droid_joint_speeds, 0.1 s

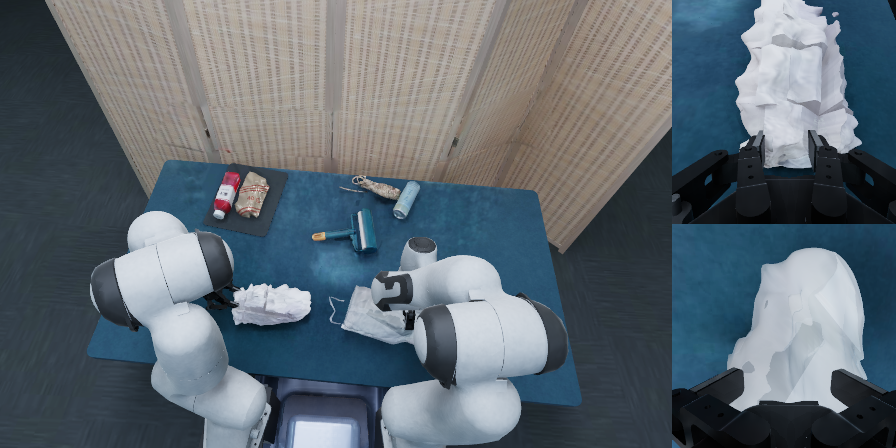R joints 3 -2 3 -162 0 148 48, 312 -213 62, -20 -3 -98, -98 -6 20, 85. L joints -17 10 48 -153 -50 122 116, 304 322 63, 0 -65 -76, -100 -5 4, 36. Camera -120 -18 1253, 52 4 -85, 10 -99 2

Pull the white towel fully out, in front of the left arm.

[-0.07, -0.05, -0.08, -0.08, -0.02, 0.06, -0.04, 0.00, -0.01, 0.01, -0.01, 0.01, -0.01, 0.00, -0.01, 0.99]
